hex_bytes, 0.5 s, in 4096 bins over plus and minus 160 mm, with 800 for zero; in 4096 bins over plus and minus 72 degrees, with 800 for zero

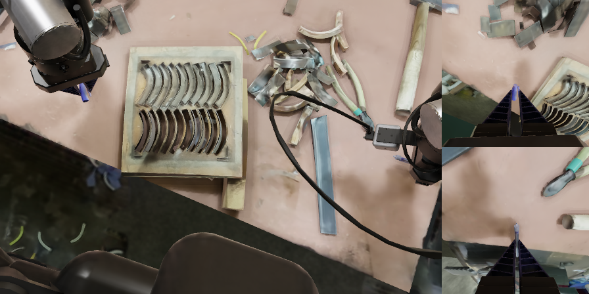R 472 806 139, 18 98 -8, 27 3 96, 7. L -176 804 267, 1 100 -1, 93 0 38, 17. Camera 854, 10 98 20, 99 -10 0

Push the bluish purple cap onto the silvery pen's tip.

BE267F4929A49DA9EEFFF5D9C995015AD7AB924FFF
